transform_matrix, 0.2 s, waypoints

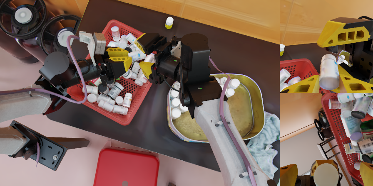R 383 106 171, 14 89 -44, -36 -37 -85, 75. L 354 136 178, 72 -69 -4, -58 -63 51, 23. Camera 164 8 768, 19 8 -98, 44 -90 1
right matrix: 0.922 -0.362 0.139 0.383 -0.280 -0.372 0.885 0.106 -0.269 -0.854 -0.444 0.171; gripper: 0.075
left matrix: 0.377 -0.579 0.723 0.354 0.349 -0.634 -0.690 0.136 0.858 0.512 -0.037 0.178; gripper: 0.023

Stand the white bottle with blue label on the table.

right matrix: 0.921 -0.362 0.141 0.384 -0.281 -0.371 0.885 0.106 -0.268 -0.855 -0.444 0.171
left matrix: 0.382 -0.581 0.719 0.354 0.343 -0.633 -0.694 0.136 0.858 0.512 -0.043 0.177; gripper: 0.019
